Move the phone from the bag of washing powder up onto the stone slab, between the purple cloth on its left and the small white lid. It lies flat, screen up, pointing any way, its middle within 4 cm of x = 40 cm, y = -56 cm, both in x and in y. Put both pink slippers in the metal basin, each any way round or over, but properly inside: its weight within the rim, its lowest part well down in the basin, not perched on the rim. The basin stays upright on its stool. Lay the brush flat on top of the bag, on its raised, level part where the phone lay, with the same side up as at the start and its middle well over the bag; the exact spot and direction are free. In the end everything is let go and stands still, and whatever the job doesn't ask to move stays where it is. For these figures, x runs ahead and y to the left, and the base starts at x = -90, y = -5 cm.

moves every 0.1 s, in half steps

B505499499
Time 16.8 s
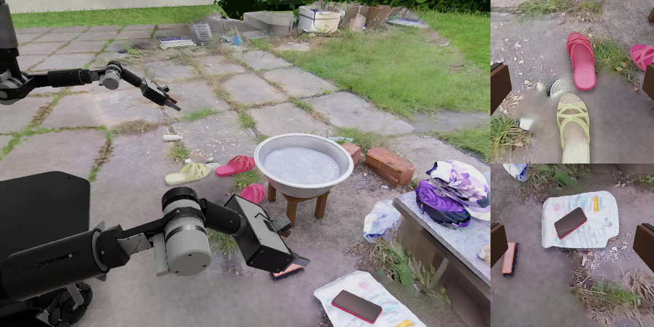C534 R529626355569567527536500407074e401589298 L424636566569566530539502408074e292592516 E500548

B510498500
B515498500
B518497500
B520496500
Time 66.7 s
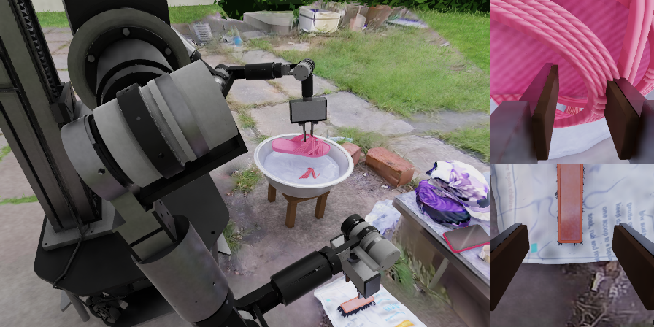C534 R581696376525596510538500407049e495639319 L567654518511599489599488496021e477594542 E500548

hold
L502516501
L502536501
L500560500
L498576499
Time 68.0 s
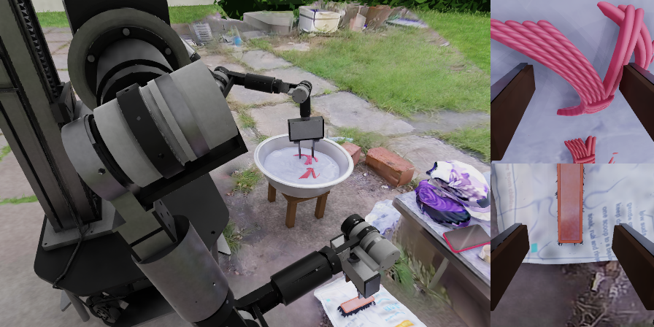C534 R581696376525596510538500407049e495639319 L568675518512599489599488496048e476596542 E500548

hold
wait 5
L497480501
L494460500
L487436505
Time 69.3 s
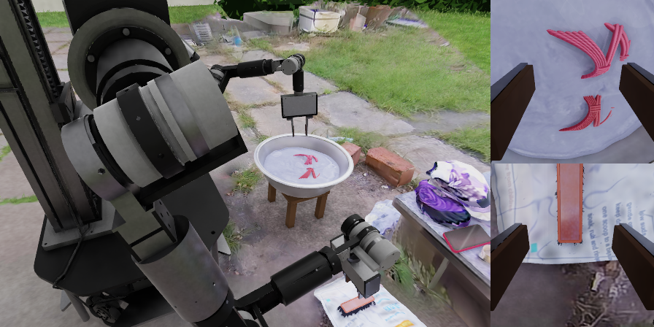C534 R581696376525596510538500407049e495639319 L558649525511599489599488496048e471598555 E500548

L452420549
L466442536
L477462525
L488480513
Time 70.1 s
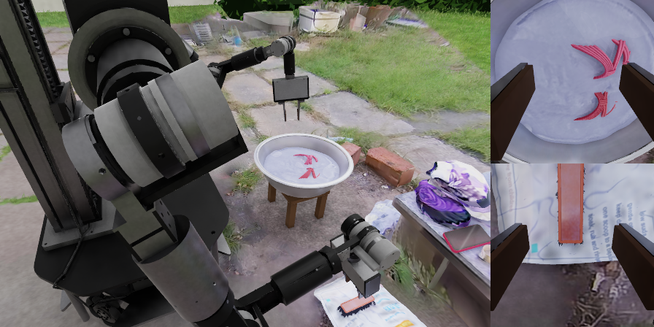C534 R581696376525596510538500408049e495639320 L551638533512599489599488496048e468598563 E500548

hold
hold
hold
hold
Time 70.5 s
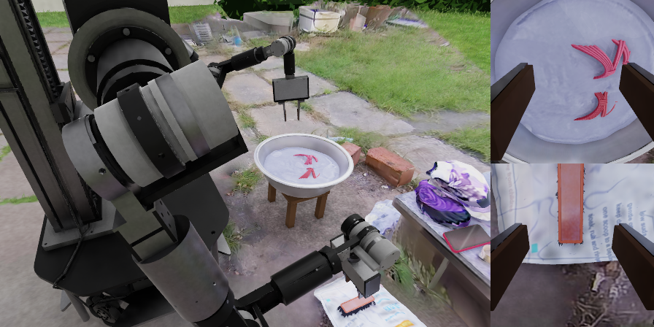C534 R581696376525596510538500408049e495639320 L551638533512599489599488496048e468598563 E500548

hold
hold
hold
hold
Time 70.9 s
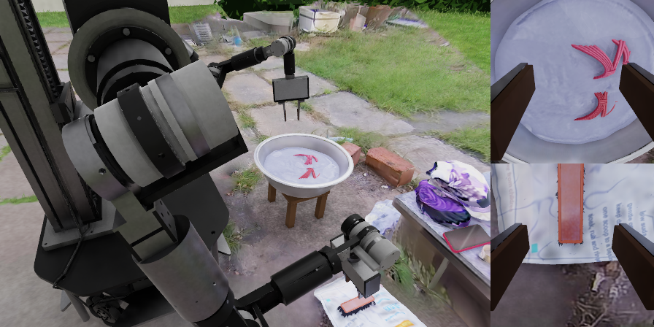C534 R581696376525596510538500408049e495639320 L551638533512599489599488496048e468598563 E500548

done
